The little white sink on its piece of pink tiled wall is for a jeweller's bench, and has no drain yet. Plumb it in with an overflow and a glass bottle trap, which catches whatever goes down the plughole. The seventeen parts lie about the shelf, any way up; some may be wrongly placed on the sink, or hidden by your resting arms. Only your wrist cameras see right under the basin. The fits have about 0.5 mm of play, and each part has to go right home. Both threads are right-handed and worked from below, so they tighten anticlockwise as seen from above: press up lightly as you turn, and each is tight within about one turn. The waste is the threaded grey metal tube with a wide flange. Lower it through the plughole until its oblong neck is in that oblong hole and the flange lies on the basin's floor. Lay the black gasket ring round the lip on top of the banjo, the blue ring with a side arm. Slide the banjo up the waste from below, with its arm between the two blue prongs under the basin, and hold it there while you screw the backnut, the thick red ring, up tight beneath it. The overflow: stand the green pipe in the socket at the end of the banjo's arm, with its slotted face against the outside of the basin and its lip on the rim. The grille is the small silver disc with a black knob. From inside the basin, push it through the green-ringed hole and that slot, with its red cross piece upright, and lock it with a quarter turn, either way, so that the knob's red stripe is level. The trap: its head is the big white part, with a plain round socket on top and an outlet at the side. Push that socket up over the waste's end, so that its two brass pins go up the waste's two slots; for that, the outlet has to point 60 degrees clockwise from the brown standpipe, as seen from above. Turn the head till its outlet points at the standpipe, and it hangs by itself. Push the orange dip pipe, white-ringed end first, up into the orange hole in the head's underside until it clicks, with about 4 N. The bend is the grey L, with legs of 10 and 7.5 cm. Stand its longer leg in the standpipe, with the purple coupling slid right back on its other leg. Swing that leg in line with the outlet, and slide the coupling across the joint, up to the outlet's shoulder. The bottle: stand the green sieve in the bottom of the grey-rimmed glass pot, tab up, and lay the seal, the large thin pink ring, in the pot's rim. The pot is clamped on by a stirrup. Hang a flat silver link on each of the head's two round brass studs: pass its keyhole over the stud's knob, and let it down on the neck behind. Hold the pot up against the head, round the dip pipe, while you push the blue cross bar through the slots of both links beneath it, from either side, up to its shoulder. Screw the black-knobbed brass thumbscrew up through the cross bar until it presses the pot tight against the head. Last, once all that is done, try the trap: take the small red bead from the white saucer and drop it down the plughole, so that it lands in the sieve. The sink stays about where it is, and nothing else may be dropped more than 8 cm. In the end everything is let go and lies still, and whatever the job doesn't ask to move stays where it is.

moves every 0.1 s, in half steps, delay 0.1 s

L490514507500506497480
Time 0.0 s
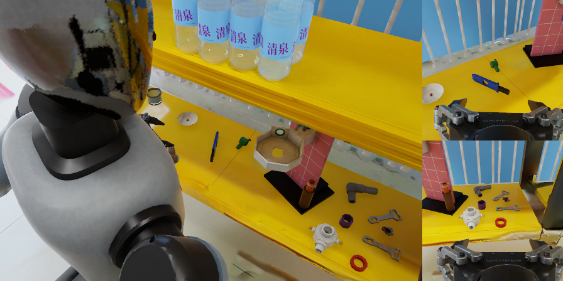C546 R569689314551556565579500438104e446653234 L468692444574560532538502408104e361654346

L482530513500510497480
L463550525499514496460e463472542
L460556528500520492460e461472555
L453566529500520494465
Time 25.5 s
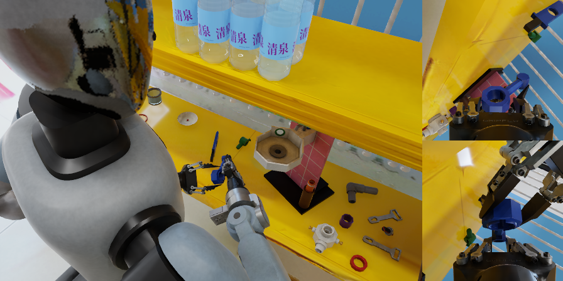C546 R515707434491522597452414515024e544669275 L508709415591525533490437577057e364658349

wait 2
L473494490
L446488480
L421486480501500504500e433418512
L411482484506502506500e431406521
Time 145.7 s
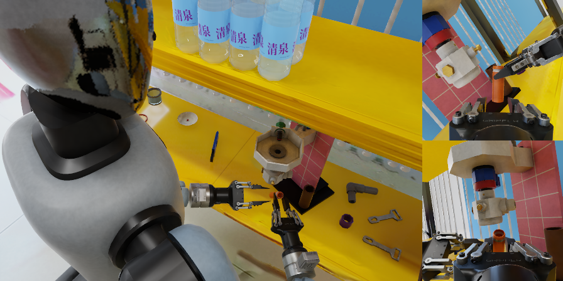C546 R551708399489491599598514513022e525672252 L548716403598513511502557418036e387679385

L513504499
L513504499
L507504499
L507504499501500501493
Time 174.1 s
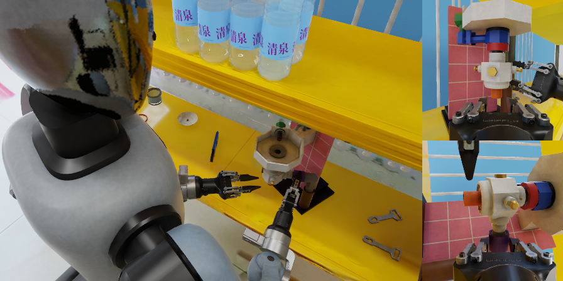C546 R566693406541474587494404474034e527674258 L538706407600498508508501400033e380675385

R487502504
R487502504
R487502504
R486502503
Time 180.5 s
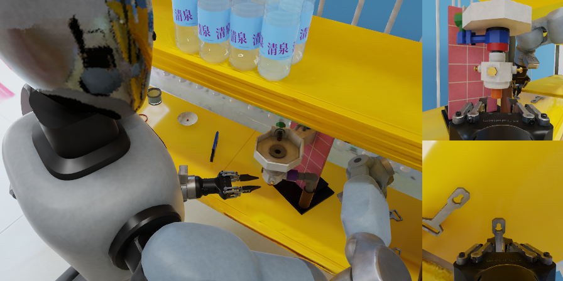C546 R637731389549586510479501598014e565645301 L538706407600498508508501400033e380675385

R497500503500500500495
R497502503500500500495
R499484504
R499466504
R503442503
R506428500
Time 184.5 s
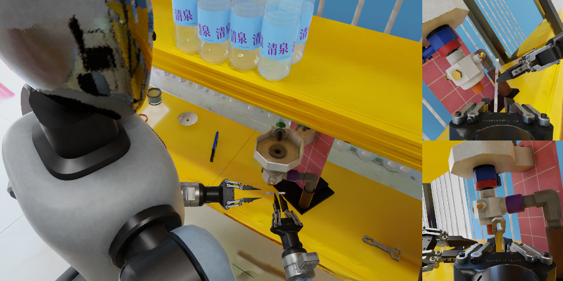C546 R550709399488490599598515514014e514678256 L539713401598513511502557418025e379675384

R503500500499500499490
hold
R500500500500500500504
hold
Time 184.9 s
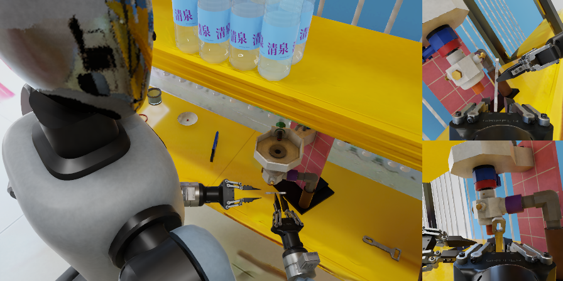C546 R551709399488491599598515514014e514678256 L539713401598513511502557418025e379675384

R500502500500500500490
hold
R500498500500500500504
R500498500 L520502503
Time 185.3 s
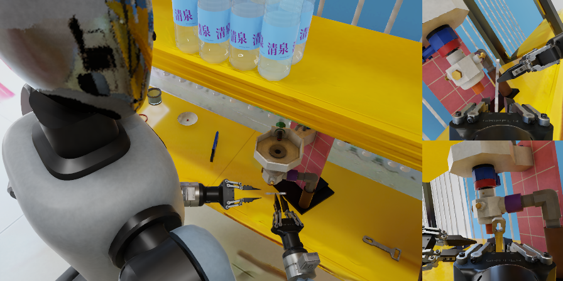C546 R551709399488491599598515514014e514678256 L539713401598513511502557418025e380675385

R500500500500500500490 L535504504
L538506505501500501500
R500500500500500500504 L531508503
L524506502500500503494
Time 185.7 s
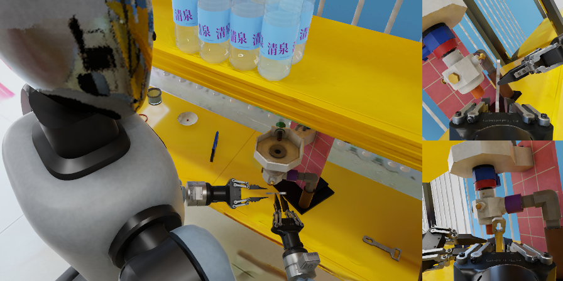C546 R551709399488491599598515514014e514678256 L546713401598513511502558418025e385678385

R500500500500500500490 L518506502500500503494
L516506502
R500500500500500500504 L513506502
L513506502
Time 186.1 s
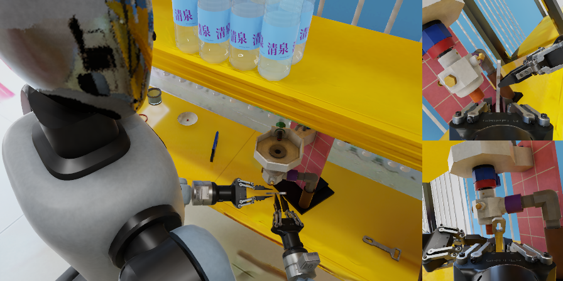C546 R551709399488491599598515514014e514678256 L549713402598514511501558419019e388679385

R500500500500500500490 L507506501
L507506501499500501494
R500500500500500500504 L508508500499500501494
L508504500
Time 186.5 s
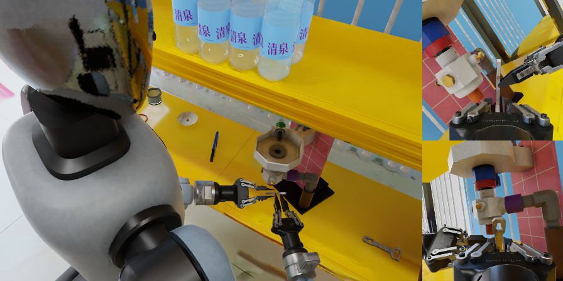C546 R551709399488491599598515514014e514678256 L551714402598514511501558418015e389680385

R500500500500500500490 L504504499499498501485
L501504499500498500486
R500500500500500500504 L500502500500500500493
L500502500500500500495
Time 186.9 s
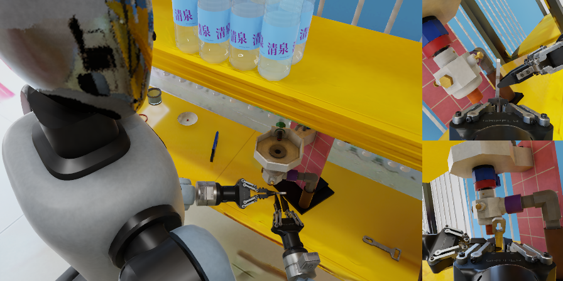C546 R551709399488490599598515514014e514678256 L552714402598514512501558418006e390681385

R500500500500500500490 L500502500499500501495
L500502500500500500495
R500500500500500500504
hold
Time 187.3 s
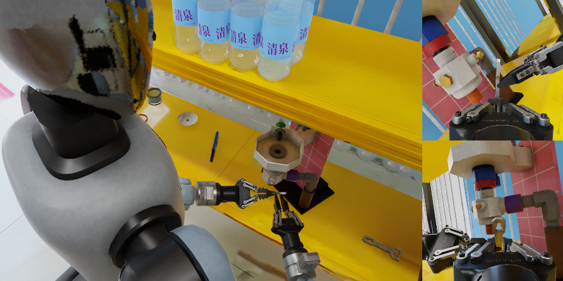C546 R551709399488491599598515514013e514678256 L552714402598514512501558418006e390681385

R500500500500500500490
hold
R500500500500500500514
R500500500500500500514
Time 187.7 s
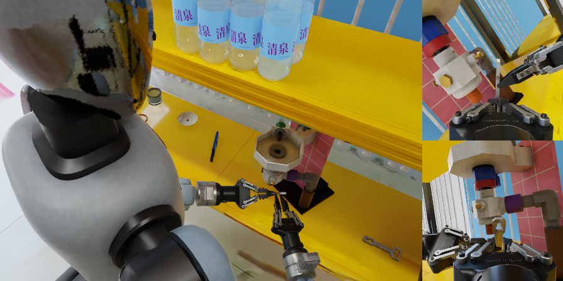C546 R551709399488491599598515513014e514678256 L552714402598514512501558418006e390681385

R500500500500500500511
hold
hold
hold
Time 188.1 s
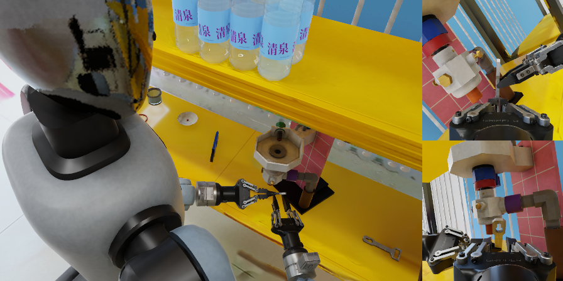C546 R551709399488491599598515513026e514678254 L552714402598515512501558418006e390681385

hold
R503504472
R506508443
R512514415
R511510405
R506506441 L476502501499506501495
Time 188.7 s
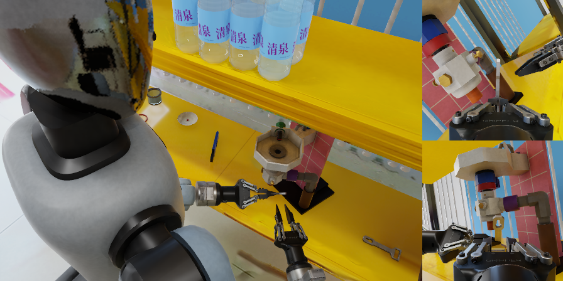C546 R552710384488490599598515514026e513675249 L552714402598514512501558418006e388680386

R502504482e486500494 L453502504497512503495
Re486508506 L428508526494518503495
L418506536490522501495
L420510570486522500495
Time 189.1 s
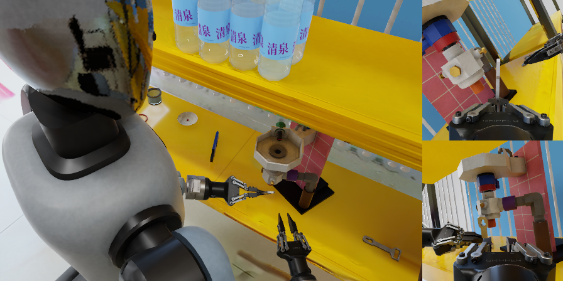C546 R553710382488490599598514513026e511674246 L539714405599515498490553416006e382674394

L429508590479522498495
L467502609472518497495
L501492609465514496495
L548478574458506494495
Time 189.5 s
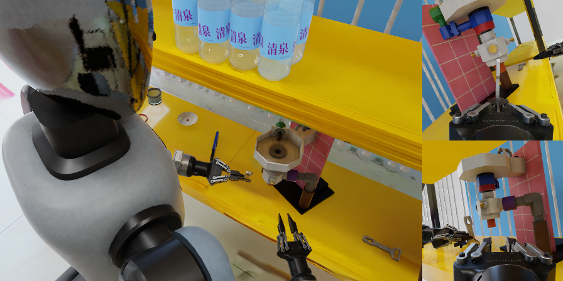C546 R553710381488490599598515513026e511674246 L532713422598508480479532408006e382668408

L576476540456502495495
L583472494462500495495
Re489506506 L575474479472496500495
Re489506506 L554480469479496501495
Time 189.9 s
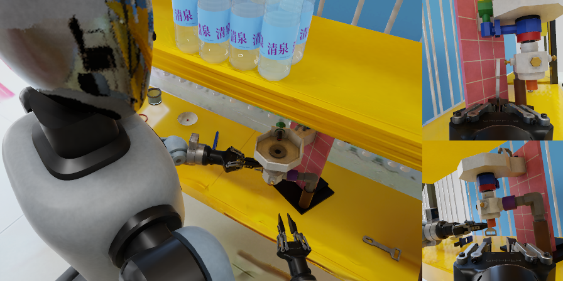C546 R552710381487491599598515514026e511674246 L547708425598501480480506402006e393673411

L540482472486498500495
L520492486494500500495
L507494496
hold
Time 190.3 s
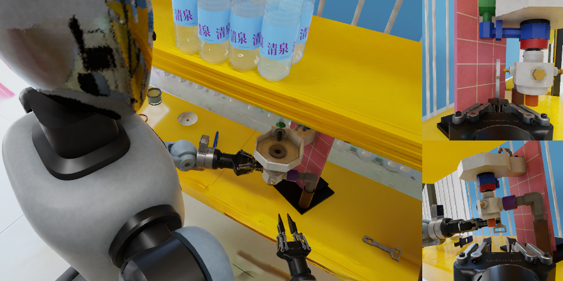C546 R553710381488490599598515514026e510675246 L552706422598499481481500402006e397676409

hold
hold
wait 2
L499500496497498500495
L499498493
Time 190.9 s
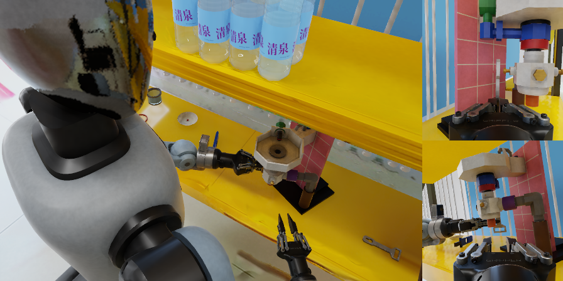C546 R553710381488490599598515514026e510675246 L552706422598499481481500402006e397676409

L497500491
L499500493
L500502494
L500502494
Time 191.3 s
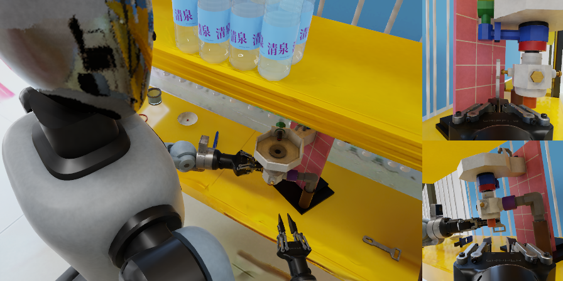C546 R553710381488490599598515514026e510675246 L552705421598499482482500402006e396676409

L499502493
L497504491
L497504489
L497502489
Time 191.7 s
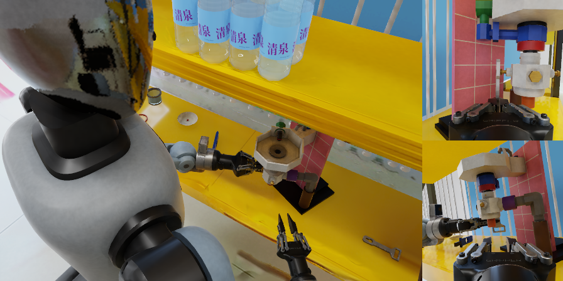C546 R553710381488490599598515514026e510675246 L551706420598499482482500402006e396676408

L499502487
L499502490
L499502490
L499502493
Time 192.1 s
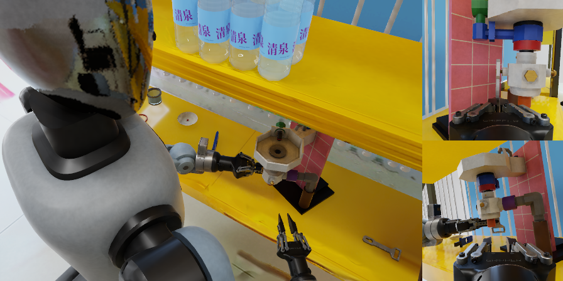C546 R553710381488490599598515514026e510675246 L551706418598499482482500402006e395676408

L499502493
L500502494
L500504494
L500506497
L500508497
L499512499
